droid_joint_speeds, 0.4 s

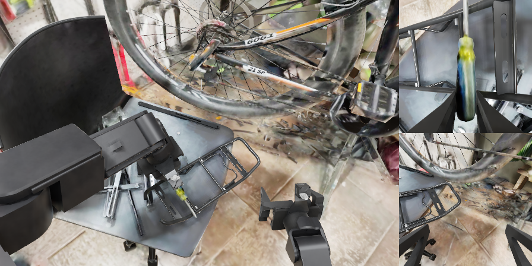R joints 4 5 -2 -104 -4 1 32, 444 -227 91, 93 1 -37, 1 -100 2, 100. L joints 75 -11 -100 58 -35 -58 40, 513 51 73, -12 -25 -96, -45 88 -17, 24. Camera 156 42 826, 53 -9 -84, -8 -100 5

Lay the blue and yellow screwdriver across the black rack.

[0.00, 0.00, 0.00, 0.00, 0.00, 0.00, 0.00, 0.01, -0.01, -0.01, 0.01, 0.02, 0.01, 0.00, -0.03, 0.64]
